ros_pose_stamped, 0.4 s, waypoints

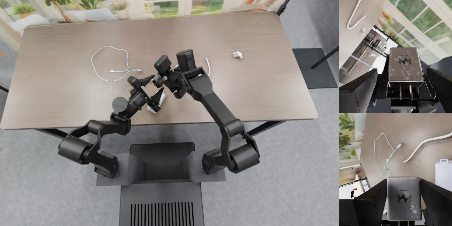R 364 -14 185, 49 61 -63, -40 -49 -78, 38. L 337 5 182, 68 -72 10, 40 49 78, 70. Camera -34 -29 837, 34 -2 -94, -3 -100 1
right_pose: {position: {x: 0.3645, y: -0.0137, z: 0.1848}, orientation: {x: -0.850, y: 0.302, z: -0.141, w: 0.407}}
right_gripper: {position: 0.0380}
left_pose: {position: {x: 0.3371, y: 0.0048, z: 0.1816}, orientation: {x: 0.506, y: 0.440, z: 0.030, w: 0.741}}
left_gripper: {position: 0.0702}

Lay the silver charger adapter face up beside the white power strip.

right_pose: {position: {x: 0.3496, y: -0.0105, z: 0.1909}, orientation: {x: -0.871, y: 0.256, z: -0.152, w: 0.390}}
right_gripper: {position: 0.0244}
left_pose: {position: {x: 0.3387, y: 0.0708, z: 0.1623}, orientation: {x: 0.497, y: 0.475, z: 0.111, w: 0.718}}
left_gripper: {position: 0.0676}
